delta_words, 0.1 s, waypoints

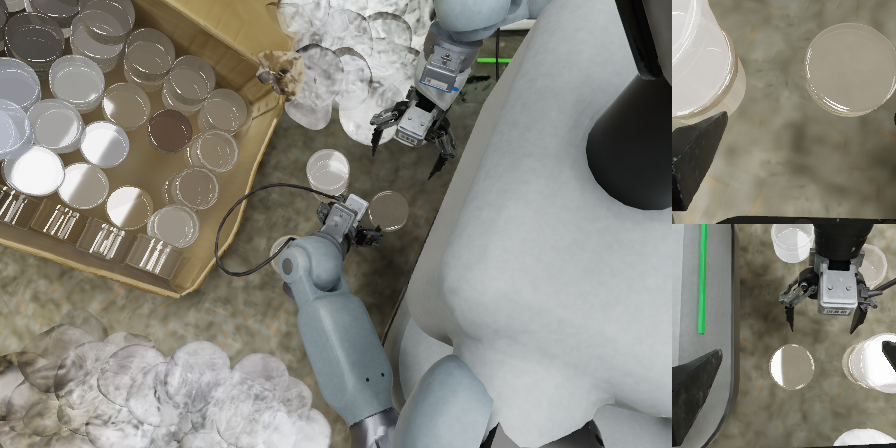R 111 761 282, -21 86 -46, -91 0 42, 101. L 49 995 260, 30 81 50, 87 -1 -50, 101. Camera 1085, 0 97 23, 100 0 0

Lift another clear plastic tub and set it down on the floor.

R right 0 tipaway 0 open 1 L left 34 up 18 away 2 tipaway 2 ccw 3 tipright 1 open 1
